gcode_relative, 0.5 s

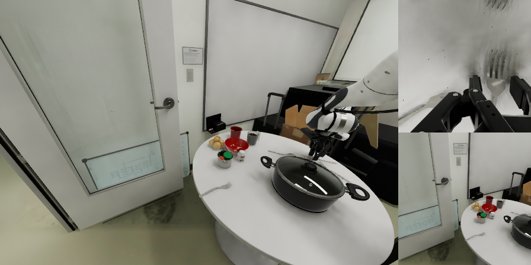R 542 -323 21, 0 1 -100, 67 -75 -1, 42. Camera 410 657 537, 72 -51 -47, -57 -82 1

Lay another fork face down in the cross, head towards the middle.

G91 G1 X-7.0 Y6.6 Z44.5 A-2.6 B-0.1 C-4.7 S69.8
